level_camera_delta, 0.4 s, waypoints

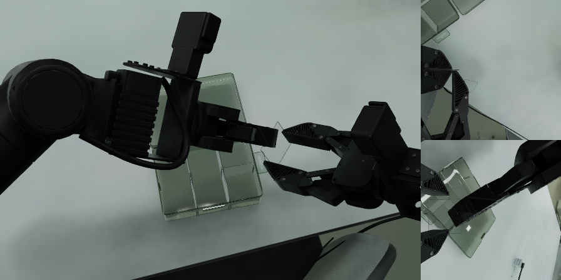R 103 698 273, -70 58 42, 51 0 86, 51. L 82 680 284, 68 71 17, 70 -57 -42, 1. Camera 845, 0 93 38, 100 0 0

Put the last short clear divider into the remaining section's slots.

R525490490500500500515 L494504498503507503499
